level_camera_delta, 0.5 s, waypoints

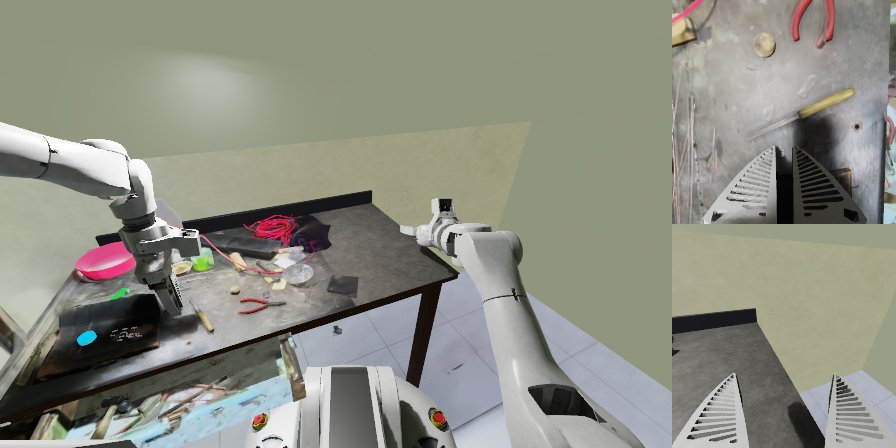R 270 433 753, 2 42 91, 100 -1 -2, 119. L -406 503 494, 0 100 0, 32 0 -95, 19. Base. Camera 527, -1 48 88, 100 1 0

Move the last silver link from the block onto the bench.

R500500500500500500500 L473479470500501501502 B500500500
